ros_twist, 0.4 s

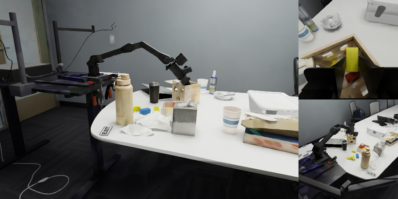R 659 143 125, 64 25 -73, 36 -93 0, 26. Camera 827 -1191 421, -31 91 -29, 95 33 0

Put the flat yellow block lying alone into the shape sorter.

twist: {linear: {x: 0.000, y: 0.000, z: 0.000}, angular: {x: 0.01, y: 0.00, z: 0.00}}
gripper: {position: 0.036}
